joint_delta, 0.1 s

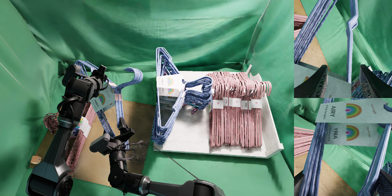R joints 75 130 -106 -90 58 74, 315 198 220, 95 26 -19, 32 -81 49, 78. L joints -18 97 -108 22 66 -78, 452 252 335, 70 13 -70, 65 -52 55, 40. Camera 2 3 910, 54 8 -84, 3 -100 -8

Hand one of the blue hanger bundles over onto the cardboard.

R500500500500500500459 L515528521497444498500
